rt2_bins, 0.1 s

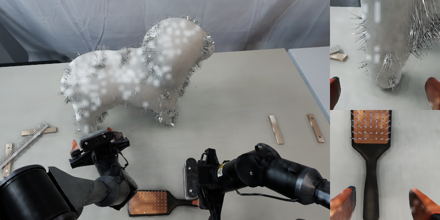R 160 -124 84, 12 36 -93, 98 -17 6, 55. L 351 144 62, 85 39 -37, 36 -92 -14, 94. Camera 1 0 701, 55 -11 -83, -14 -99 3

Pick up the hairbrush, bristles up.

0 129 127 129 128 127 127 115 128 128 128 128 128 128 13
